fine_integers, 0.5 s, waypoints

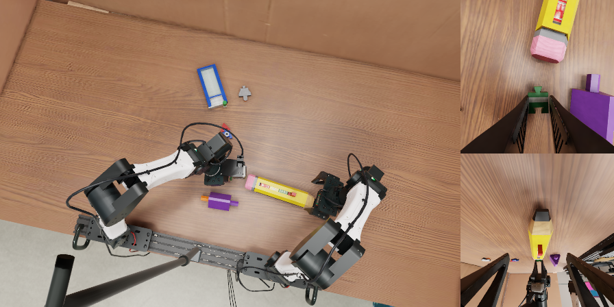R 238 -310 87, 4 47 -88, -100 10 0, 85. L 254 -40 30, 0 -43 -90, -99 -15 7, 28. Camera 55 -100 1172, 23 5 -97, 21 -98 0
23789,-31014,8694,-18393,20292,4692,8508,25371,-3978,3023,21226,-17868,4008,2828

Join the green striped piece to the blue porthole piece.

23770,-31072,8708,-18334,20269,4650,8494,30469,-3905,5523,28234,-9414,4051,2186
